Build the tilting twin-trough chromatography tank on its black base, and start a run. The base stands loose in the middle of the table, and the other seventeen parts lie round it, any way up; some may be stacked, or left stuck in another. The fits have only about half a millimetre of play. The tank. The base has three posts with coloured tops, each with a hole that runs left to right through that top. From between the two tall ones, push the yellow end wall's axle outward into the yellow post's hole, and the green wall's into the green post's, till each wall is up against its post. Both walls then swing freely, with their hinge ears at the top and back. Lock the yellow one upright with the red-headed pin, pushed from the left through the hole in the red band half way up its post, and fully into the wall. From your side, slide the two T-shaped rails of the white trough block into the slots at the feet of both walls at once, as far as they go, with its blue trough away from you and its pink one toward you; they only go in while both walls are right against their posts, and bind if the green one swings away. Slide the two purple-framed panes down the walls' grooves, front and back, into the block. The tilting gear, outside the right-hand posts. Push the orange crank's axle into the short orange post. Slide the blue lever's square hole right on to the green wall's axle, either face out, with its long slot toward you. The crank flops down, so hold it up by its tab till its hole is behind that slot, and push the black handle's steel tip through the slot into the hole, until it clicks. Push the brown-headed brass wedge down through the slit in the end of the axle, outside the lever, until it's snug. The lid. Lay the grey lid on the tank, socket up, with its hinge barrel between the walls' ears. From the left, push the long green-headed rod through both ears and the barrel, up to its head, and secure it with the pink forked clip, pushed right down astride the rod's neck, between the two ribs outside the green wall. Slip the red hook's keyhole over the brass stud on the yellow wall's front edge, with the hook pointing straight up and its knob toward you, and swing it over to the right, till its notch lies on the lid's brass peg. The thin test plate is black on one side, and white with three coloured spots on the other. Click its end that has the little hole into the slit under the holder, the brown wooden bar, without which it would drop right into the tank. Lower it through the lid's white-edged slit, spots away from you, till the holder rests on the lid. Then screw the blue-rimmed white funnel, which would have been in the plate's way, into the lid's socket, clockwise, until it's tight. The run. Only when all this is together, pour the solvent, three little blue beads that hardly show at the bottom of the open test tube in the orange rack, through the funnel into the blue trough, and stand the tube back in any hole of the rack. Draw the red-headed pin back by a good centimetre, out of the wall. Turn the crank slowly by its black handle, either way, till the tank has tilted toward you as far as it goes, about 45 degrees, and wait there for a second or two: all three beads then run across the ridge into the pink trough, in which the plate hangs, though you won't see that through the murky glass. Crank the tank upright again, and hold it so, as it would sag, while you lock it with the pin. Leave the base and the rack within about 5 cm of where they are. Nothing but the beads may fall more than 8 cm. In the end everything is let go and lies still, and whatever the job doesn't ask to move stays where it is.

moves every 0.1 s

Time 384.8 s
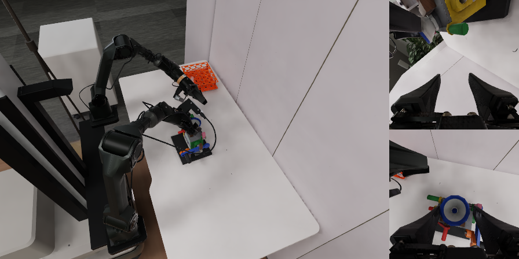C551 R504695417554576535557498418072 L514694447567531432523578558060

R501501505
R501501504
R500501503
hold
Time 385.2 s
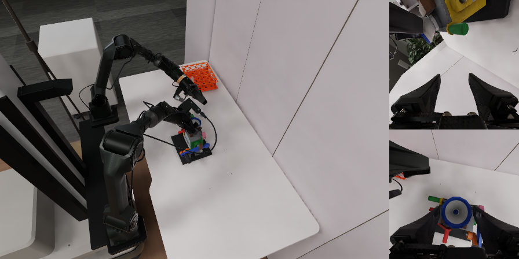C551 R505696418554576536557498418072 L514694447567531432523578558060

hold
R500500500500500500460
R500500500500500500460
R500500500500500500460
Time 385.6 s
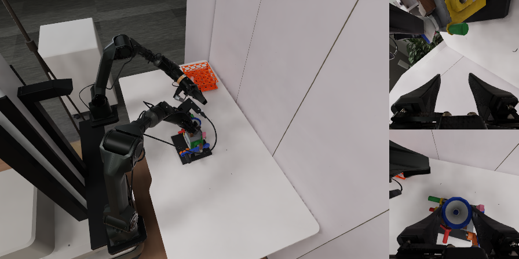C551 R505696418554576536557498418060 L514694447567531432523578558060

R500500500500500500460
R500500500500500500460
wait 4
R499500500500504500490
R499500500500508500490
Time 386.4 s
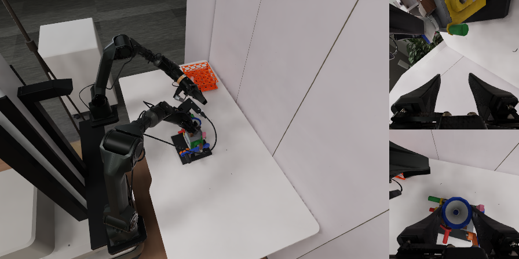C551 R505696418555576535557498418060 L514694447567531432523578558060

R500500499500512500490
R500500500500500500490
R500500500500500500490
hold
